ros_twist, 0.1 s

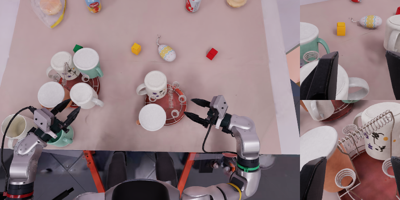R 287 -163 184, 46 84 -29, 81 -53 -25, 54. L 291 223 218, 78 -61 -17, -61 -79 7, 39. Camera 137 -5 853, 26 -3 -97, -2 -100 2

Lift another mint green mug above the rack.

right_twist: {linear: {x: -0.025, y: -0.031, z: 0.002}, angular: {x: 0.08, y: 0.08, z: -0.07}}
right_gripper: {position: 0.055}
left_twist: {linear: {x: -0.041, y: 0.119, z: -0.083}, angular: {x: 0.24, y: 0.46, z: 0.34}}
left_gripper: {position: 0.040}
